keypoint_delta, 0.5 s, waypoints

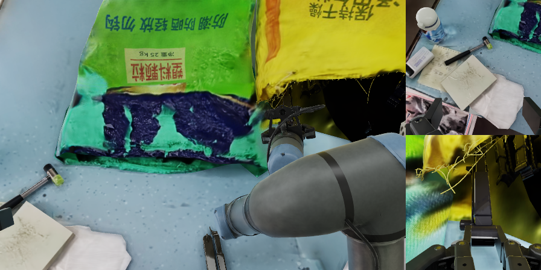R 229 1139 719, 18 65 73, 97 -25 -1, 28. L -368 761 299, -13 86 48, 97 1 25, 87. Camera 1196, 0 85 52, 100 0 0

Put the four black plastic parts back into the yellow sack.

R534514585501480512447492518
